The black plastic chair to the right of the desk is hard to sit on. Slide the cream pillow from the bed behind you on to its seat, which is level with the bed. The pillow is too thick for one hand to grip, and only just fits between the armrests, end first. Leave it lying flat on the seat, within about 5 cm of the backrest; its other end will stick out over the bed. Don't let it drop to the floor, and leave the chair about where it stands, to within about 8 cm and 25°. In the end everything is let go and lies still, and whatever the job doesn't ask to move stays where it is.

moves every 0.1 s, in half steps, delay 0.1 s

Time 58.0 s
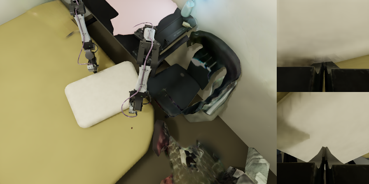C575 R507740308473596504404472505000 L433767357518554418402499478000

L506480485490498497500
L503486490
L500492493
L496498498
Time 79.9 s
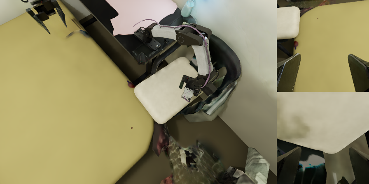C575 R608716326495600504410494543087 L409645373552520417415502447086

R479430506
R480436507
R482440509
R482442509
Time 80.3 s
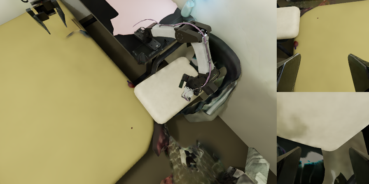C575 R607712326495600504410494543087 L409645373552520417415502447086

R482442506
R482442506
R485446506
R488452507
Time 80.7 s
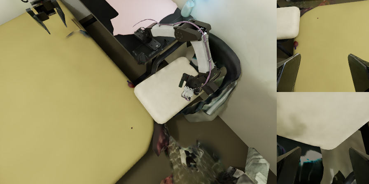C575 R605709326495600504410494542087 L409645373552520417415502447086

R490456507
R490458507
R490458507
R494464505
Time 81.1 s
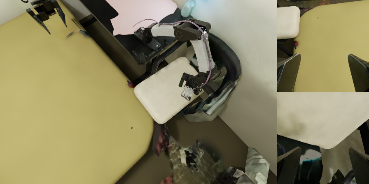C575 R605707326495600505410493542087 L409646373552520417415502447086

R495476504
R497492502
R498502504
R501504502
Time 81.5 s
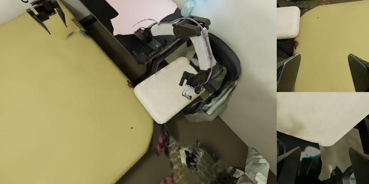C575 R604703326495600505409494542087 L409646373552520417415502447086

R503504500
R504504499
R504504499
R504504499
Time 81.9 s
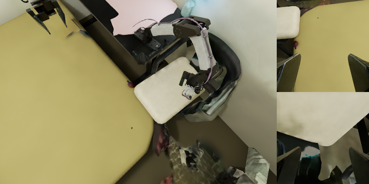C575 R603703327495600505409493542087 L409646373552520417415502447086

R503504500
R504504499
R503504500
R503504500
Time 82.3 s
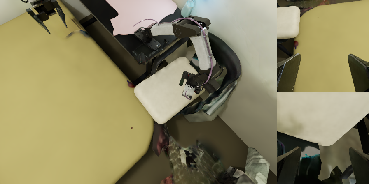C575 R603703327495600505409493542087 L409646373552520417415502447086

R503504500
R503504500
R503504500
R502504499
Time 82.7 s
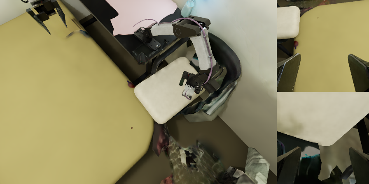C575 R603703327495600505409493542087 L409646373552520417415502447086

R502504499
R502504499
R502504499
R502504499
R502504499
R502504499
hold
R502504499
done
